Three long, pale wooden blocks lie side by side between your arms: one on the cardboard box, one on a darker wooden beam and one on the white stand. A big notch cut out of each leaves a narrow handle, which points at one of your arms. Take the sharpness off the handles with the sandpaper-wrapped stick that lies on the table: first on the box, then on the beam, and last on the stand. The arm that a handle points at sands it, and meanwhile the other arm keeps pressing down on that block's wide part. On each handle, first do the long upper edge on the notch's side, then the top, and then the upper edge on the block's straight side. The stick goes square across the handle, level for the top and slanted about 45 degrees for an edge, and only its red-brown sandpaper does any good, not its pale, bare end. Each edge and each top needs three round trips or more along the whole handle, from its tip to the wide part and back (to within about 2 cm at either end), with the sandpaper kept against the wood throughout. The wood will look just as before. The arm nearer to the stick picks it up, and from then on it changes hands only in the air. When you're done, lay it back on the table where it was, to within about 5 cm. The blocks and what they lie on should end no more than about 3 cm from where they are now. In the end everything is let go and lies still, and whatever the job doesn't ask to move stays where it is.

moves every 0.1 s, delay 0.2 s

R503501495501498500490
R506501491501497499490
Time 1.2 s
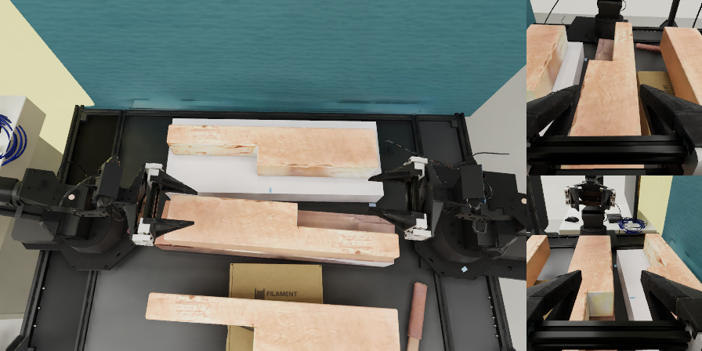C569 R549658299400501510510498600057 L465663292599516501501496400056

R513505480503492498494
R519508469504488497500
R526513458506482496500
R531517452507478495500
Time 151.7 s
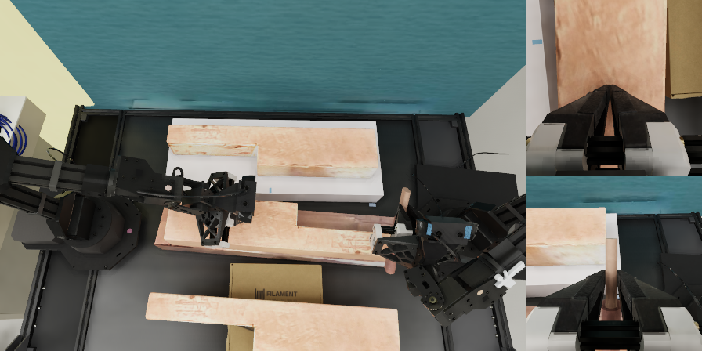C569 R569665296505544590600498496010 L487690292548588500496502400000

R506500503502501501491 L494511501500499504500
R503500503 L494511500500499504500
R503500502 L494510500500500504500
R503500502 L494511500500500504500
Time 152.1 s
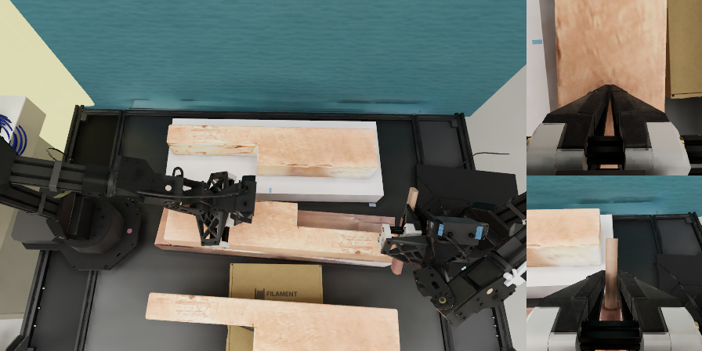C569 R571665296504544590600499496010 L487690292548588500496502400000

R503500502 L494511500500500504500
R502499502 L494510500500499504500
R502499501 L495510500500499504500
L494510500500500504500
L494511500500500504500
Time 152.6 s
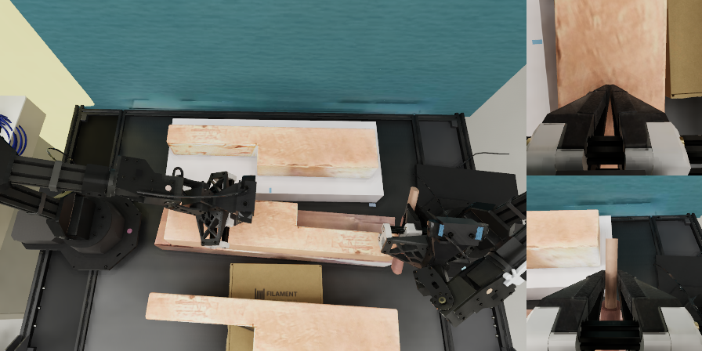C569 R571665296505543590600499495010 L487690292548588500496503400000

L494511500500500504500
L494510500500499504500
L494511500500500504500
L494510500500500504500
L494511500499499504500
L494505500500500504500
L494499501500500504500
L494490501501501504500
L496479500502502503500
R500495499 L502470500509510503540
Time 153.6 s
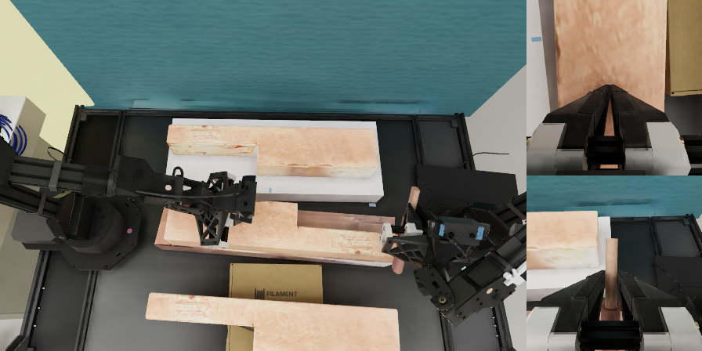C569 R571665296505543590600499495011 L486690292545589500495502400000

R500489497 L506467499514517502540
R497479495497501501491 L508471497522526505537
R494470493493501502491 L510477495528533507518
R482464499479505507491 L512479495533539511506
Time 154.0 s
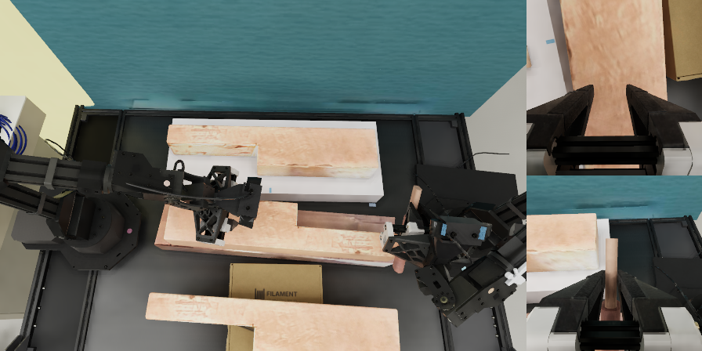C569 R572662296506543590600499494011 L486681293540591506476517404042

R473462505467509511491 L513478496537541513500
R459466518458509516491 L515476496541542516500
R450471524455505520491 L516473496543543518500
R439478530457499524491 L516472496544541523500
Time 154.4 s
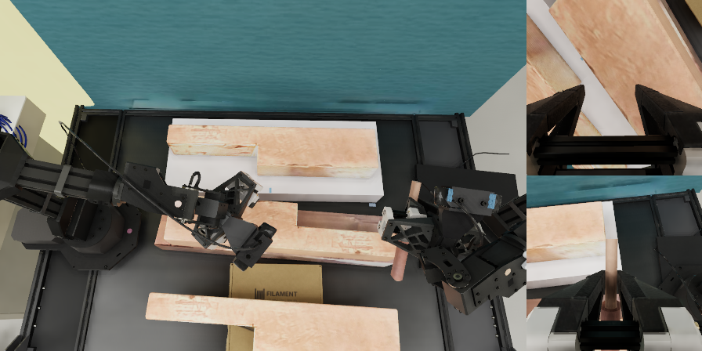C569 R564651297507570571599504485011 L490675292533590528429543444047

R432483532461495526491 L516471497546538525500
R427497533467491525491 L516470497545531526500
R424509534471489525491 L516470496544527527500
R425524534474490524491 L514471496541520528500
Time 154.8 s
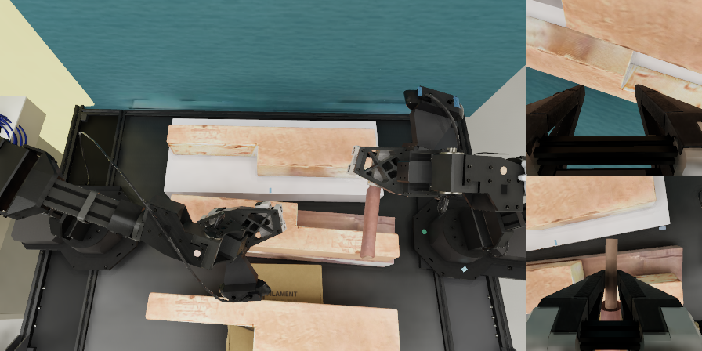C569 R543646309484595528596521482011 L496668292526576559404526510047

R428532534476492523491 L513471497538514527500
R435538530479495520491 L510473497533508524500
R442542527481497518491 L509474497529504520500
R454536520485499514491 L506477497522501515500
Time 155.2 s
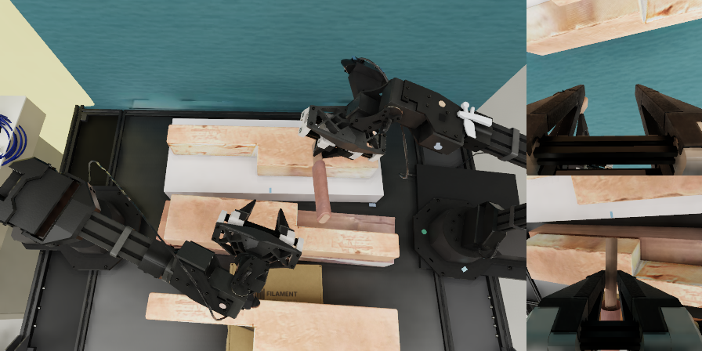C569 R519658322460592498591539484011 L501662291518552584408478533047

R464529516489500511491 L505480497518499512500
R479515509493500507491 L502484497511499506500
R489504504497500505491 L500487497507499502500
R494497501499500504491 L498488497503500499500
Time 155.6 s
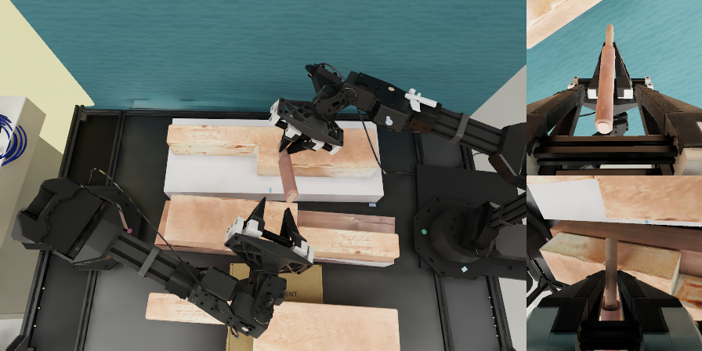C569 R507671328451586484586546479011 L503658291510535593415454527047

R495496500500500504491 L498490496
R496496500500500503491 L498491497
R496496500 L497491497
R498496500 L497490496
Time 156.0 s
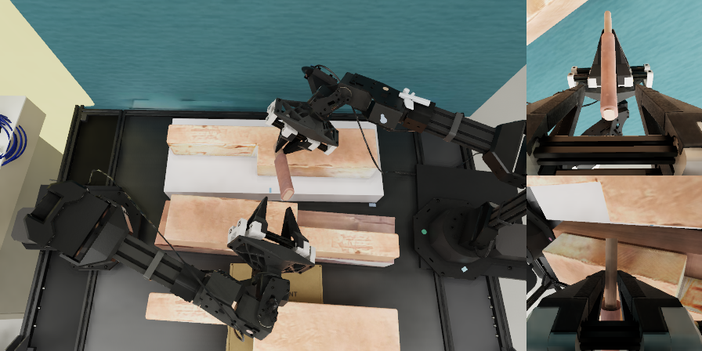C569 R506671328450585484586547478011 L504657292510533594416453526047

R498497501 L498492497
R499497501 L498494499
R499497500 L499495501
R500497501 L498496501
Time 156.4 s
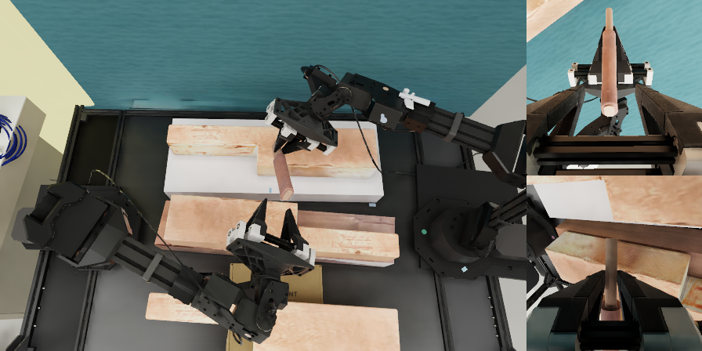C569 R505671328449584483585548478011 L503656290511532594415453526047

R500497500 L499497501
R500498501 L499497500
L500499500
hold
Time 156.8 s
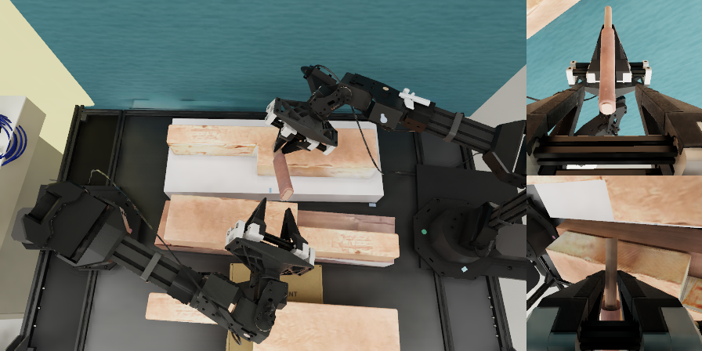C569 R505671328448584483585548478011 L503655291511532594415454526047

R500498500
R499498500
hold
R500498500 L501501502
L501501502
L504501507501501499500
L507501512
L508502516501501499500
L508502521
L506502521
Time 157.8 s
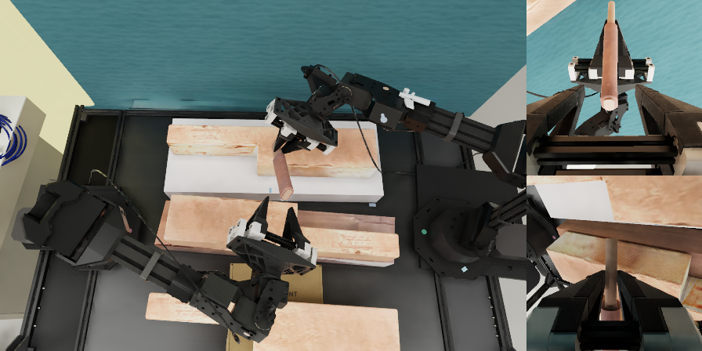C569 R505671328448584483585548478011 L505654292513532594415455527047

L505502519
L503502514
L501502510
L500502507
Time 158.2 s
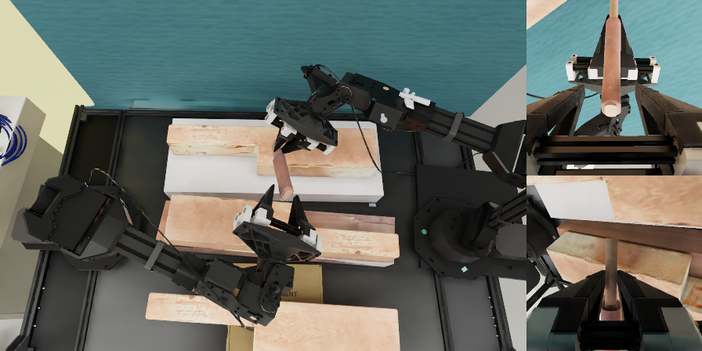C569 R505671328448584483585548478011 L507654297514532594414456527047

L499503504
L499502504
L499503505
L500502504
L500503503
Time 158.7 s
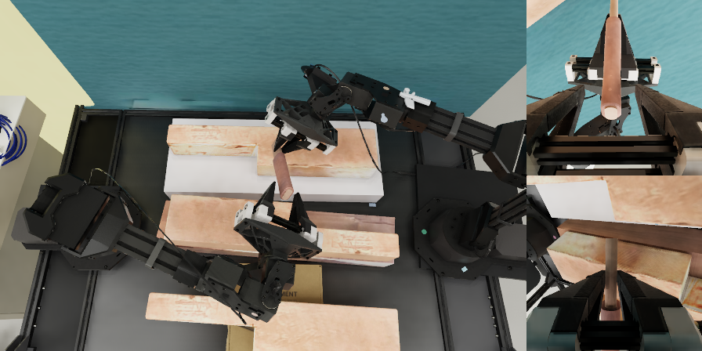C569 R505670328448584483585548478011 L507654298513532594415456527047

hold
hold
hold
hold
